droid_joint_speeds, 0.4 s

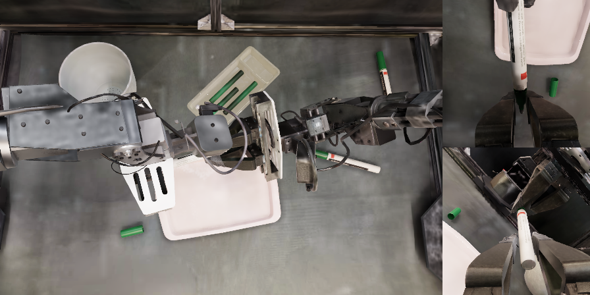R joints -37 30 34 -58 -79 -25, 133 6 129, -33 94 3, 64 20 74, 13. L joints 16 11 8 0 72 -4, 105 98 130, -1 2 -100, -95 -30 0, 7. Camera -3 -5 703, 25 -1 -97, 1 -100 1

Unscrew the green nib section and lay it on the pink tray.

[0.00, 0.01, 0.00, 0.01, 0.00, -0.95, 1.00, -0.01, -0.10, 0.14, 0.00, -0.04, -0.01, 1.00]
